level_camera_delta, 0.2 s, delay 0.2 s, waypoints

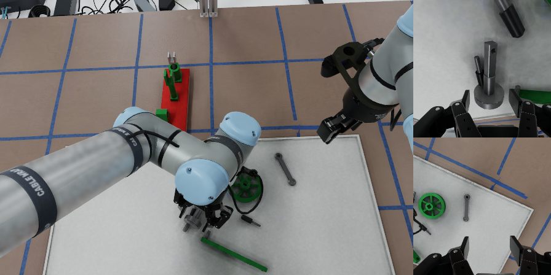R 257 572 263, 0 100 0, 89 0 45, 64. L -58 754 110, -33 84 -42, 86 9 -51, 62. Camera 792, -3 91 41, 100 4 0

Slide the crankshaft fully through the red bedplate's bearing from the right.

R500499500500498500501 L499502500500500500499
